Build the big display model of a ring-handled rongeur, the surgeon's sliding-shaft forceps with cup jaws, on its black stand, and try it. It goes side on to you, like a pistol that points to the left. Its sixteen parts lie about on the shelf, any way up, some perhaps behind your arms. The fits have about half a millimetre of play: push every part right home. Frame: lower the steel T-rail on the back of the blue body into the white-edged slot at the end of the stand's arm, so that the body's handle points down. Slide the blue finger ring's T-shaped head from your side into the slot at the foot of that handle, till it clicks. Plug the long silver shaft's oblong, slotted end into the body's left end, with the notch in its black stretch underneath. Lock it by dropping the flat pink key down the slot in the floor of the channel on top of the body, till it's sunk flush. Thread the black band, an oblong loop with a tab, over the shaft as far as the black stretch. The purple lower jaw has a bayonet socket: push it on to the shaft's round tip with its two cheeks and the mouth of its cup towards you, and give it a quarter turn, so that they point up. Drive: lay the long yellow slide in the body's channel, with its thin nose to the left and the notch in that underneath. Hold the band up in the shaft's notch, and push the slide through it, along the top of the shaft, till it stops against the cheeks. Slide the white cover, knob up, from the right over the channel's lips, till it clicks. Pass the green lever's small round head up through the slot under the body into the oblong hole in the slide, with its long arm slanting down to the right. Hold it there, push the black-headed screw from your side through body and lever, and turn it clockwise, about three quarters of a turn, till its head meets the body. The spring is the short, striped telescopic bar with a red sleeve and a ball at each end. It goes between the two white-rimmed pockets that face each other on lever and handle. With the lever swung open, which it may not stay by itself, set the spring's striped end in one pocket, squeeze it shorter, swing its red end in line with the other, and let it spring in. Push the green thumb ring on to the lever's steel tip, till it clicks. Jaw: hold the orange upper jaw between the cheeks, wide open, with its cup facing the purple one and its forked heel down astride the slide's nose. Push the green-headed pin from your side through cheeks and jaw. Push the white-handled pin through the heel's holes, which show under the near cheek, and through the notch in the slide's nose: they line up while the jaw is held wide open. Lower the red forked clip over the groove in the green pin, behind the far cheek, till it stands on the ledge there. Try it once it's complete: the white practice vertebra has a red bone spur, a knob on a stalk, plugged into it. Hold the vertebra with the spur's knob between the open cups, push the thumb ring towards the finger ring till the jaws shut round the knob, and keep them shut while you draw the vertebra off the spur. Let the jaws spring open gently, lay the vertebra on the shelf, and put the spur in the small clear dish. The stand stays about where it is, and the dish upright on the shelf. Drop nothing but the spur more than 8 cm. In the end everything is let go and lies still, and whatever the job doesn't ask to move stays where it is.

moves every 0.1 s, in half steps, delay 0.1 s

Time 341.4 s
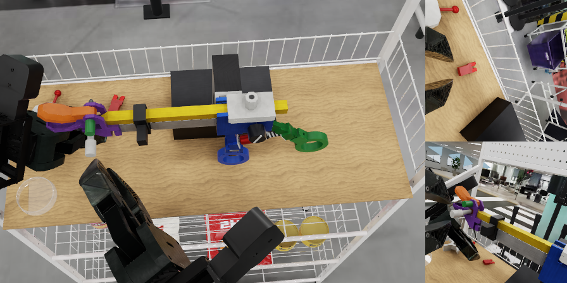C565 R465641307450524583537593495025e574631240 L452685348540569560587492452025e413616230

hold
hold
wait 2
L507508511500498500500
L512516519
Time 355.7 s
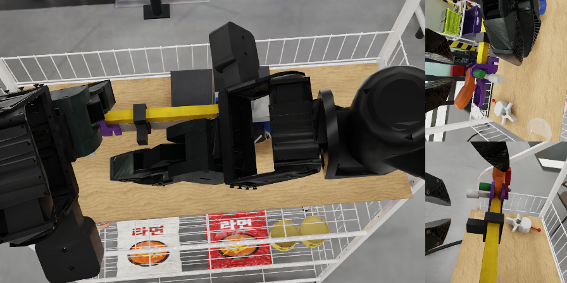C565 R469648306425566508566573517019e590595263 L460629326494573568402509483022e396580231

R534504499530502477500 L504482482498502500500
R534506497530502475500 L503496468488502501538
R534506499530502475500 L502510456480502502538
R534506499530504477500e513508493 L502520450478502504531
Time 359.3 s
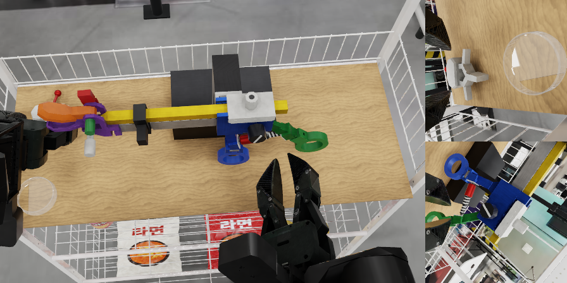C565 R525661318502526597579440515019e600605255 L430683347495575566401486508060e403593236

R547524514511502487500 L496504498
R539518511509502491500e519528472 L500504498
R531514509507502493500e519530470 L500504498
R528516504505504494500 L500504498
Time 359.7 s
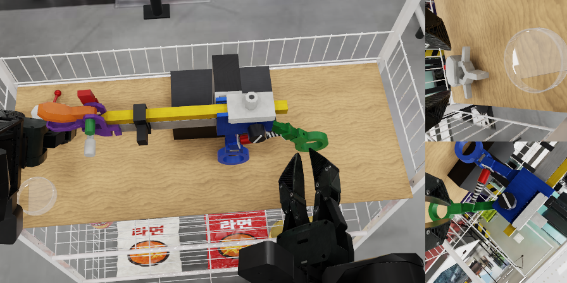C565 R533664321504517598574433508019e603608251 L429683347494576565401486508060e404594237

R522510506
R520508506502502496500
R518508506504502496500e512522475
R518510506504500496500e513528471
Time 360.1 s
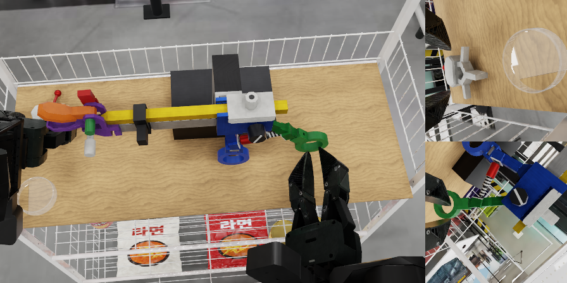C565 R536665323506513599572431505019e604610249 L429683347494576565401486508060e404594237

R522514502502502496500
R518508504
R510504503
R506504501e505510488
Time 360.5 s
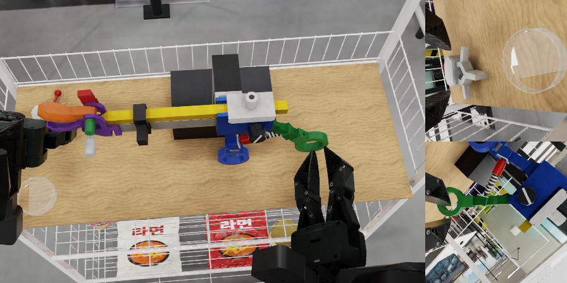C565 R539666323506511599570429504019e605613246 L429683347494576565401486508060e404594237

R506504501e505510488
R506506499
hold
hold
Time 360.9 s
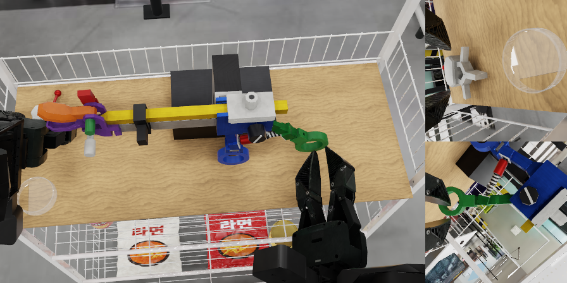C565 R539667323506511599570429503019e606614244 L429683347494576565401486508060e404594237

hold
hold
hold
hold
hold
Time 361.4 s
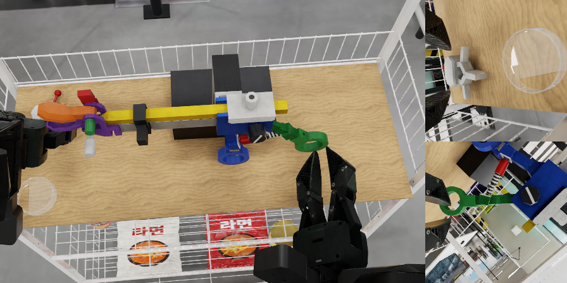C565 R540667323507511599570429503019e606614244 L429683347494576565401486508060e405594237

L499510508
L499518514
L497520516502500498500
L495518510
L493516507
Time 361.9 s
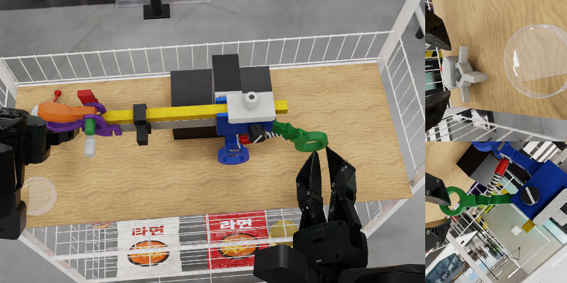C565 R540667323507511599570429503019e606614244 L430686349495575566401487508060e407595239

L497514508
L497514510
L497514508
L497512508
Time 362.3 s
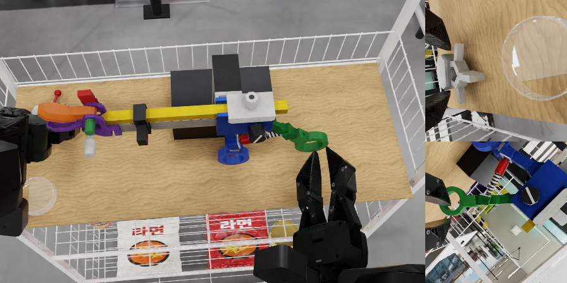C565 R540667323507511599570429503019e606614244 L429688351495575566401487508060e409596240

L496508504500500500460
L498504500500500500460
L498504498500500502460
L498504498500500502460
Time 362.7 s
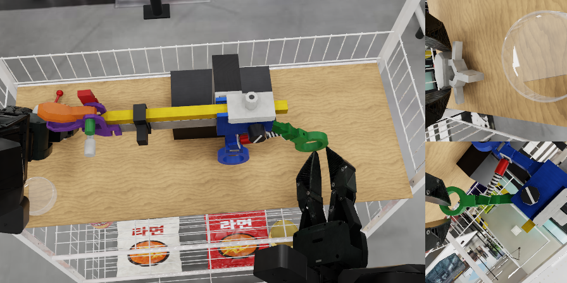C565 R540667323507511599570429503019e606614244 L429689352496575566401487508053e410597241

L498502498500500500460
hold
L498504498
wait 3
L501484490
L502464480
L512456477509508509490
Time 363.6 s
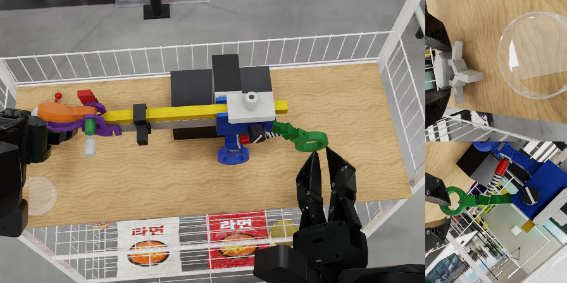C565 R540667323507511599570429503019e606614244 L428689350495576565401486508053e408596239

L526456478521516516490
L535458447518518522490
L531452420514516525490
L532438412508514521490
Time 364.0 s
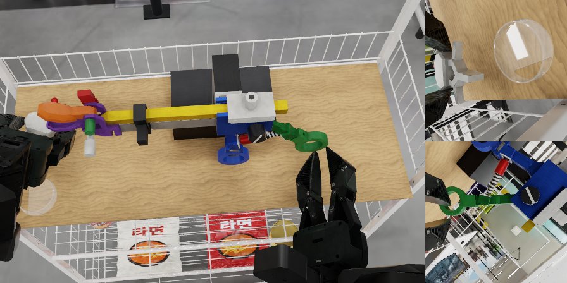C565 R540667323507511599570429503019e606614244 L430681344491568572404474513053e401594233

L528434408502508518490
L524426412501514516490
L526426414499522514490
L515434441501530508490
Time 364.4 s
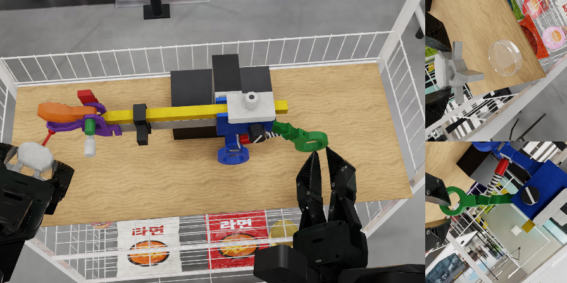C565 R540667323507511599570429503019e606614244 L433668323488565575412458522053e391587221

L519446468500538502490
L506458482500538500490
L507462491500540496490
L505466492498538496490
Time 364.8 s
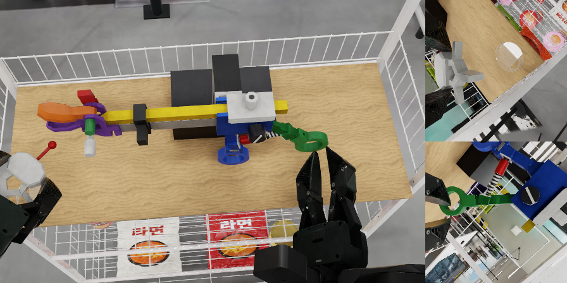C565 R540667323507511599570429503019e606614244 L436660316504566575420457541053e385581211

L503464494498538496490
L505464494500538496490
L498466496500536496490
L498466496498536496490
